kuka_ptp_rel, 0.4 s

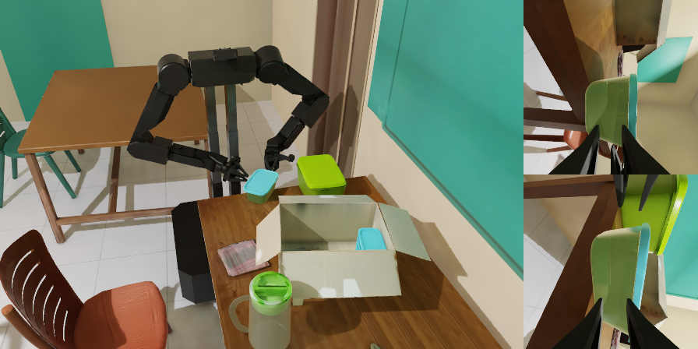R joints 3 29 74 -103 80 -1 21, 164 52 47, 58 77 -26, 15 21 97, 23. L joints -23 -46 -61 97 95 -36 48, 137 176 45, 93 -32 -17, 14 -10 98, 21. Camera 1658 -246 1105, -80 20 -57, 24 97 0

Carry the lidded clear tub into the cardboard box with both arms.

R: PTP_REL {A1 -0.11, A2 -0.01, A3 0.00, A4 0.12, A5 0.00, A6 -0.39, A7 -0.21}
R: GRIP(96.4)
L: GRIP(95.2)
